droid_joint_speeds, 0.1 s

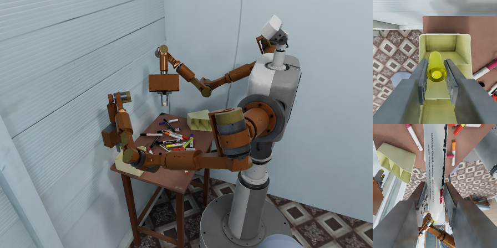R joints 156 -101 -78 -70 40 129 110, 466 -48 299, -23 50 -83, -92 -40 1, 15. L joints 23 91 -51 -55 -47 102 -49, 611 186 135, 0 -1 -100, -1 -100 1, 15. Camera -75 994 971, 31 -77 -56, -93 -37 0

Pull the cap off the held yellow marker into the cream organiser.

[0.00, -0.06, -0.06, 0.00, 0.01, -0.06, 0.02, 1.00, 0.00, 0.00, 0.00, 0.00, 0.00, 0.00, 0.00, 1.00]
